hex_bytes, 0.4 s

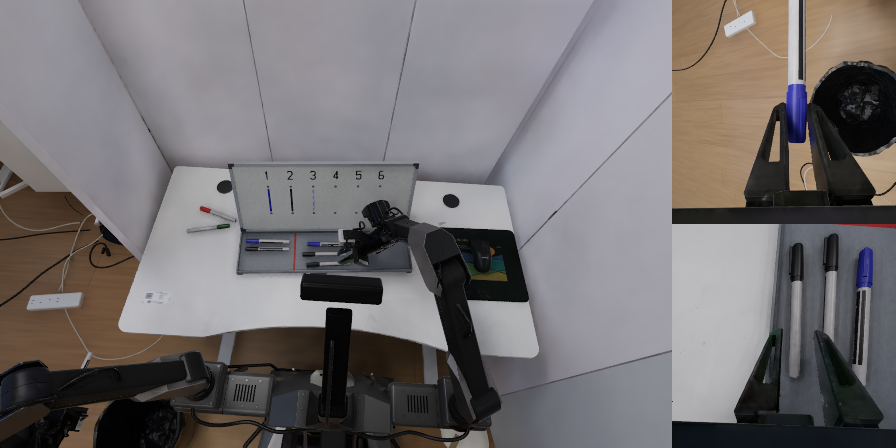R 42 995 476, -71 71 -5, -7 1 100, 24. L -641 1025 91, -35 74 57, 87 48 -10, 15. Camera 1059, 2 86 51, 100 -3 0

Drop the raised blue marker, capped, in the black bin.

800800800800800800BB34F68F97BA89066F6BCFFF
